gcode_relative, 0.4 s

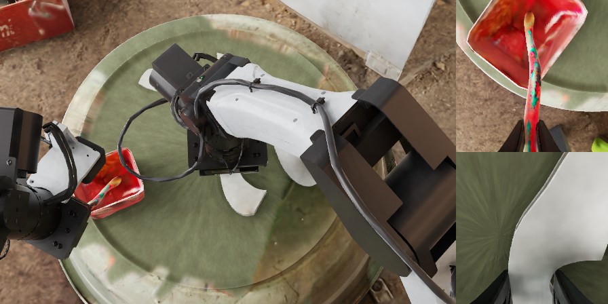R 289 -3 200, 2 -1 -100, -2 -100 1, 31. L 205 206 282, 18 -11 -98, -52 -86 0, 10. Camera 1 -9 1043, 34 1 -94, -7 -100 -4

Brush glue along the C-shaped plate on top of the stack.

T1 G91 G1 X0.2 Y0.2 Z-0.3 A0.3 B0.0 C0.2 S46.0
T2 G91 G1 X-9.8 Y5.5 Z48.3 A-3.7 B-7.3 C-3.7 S6.8
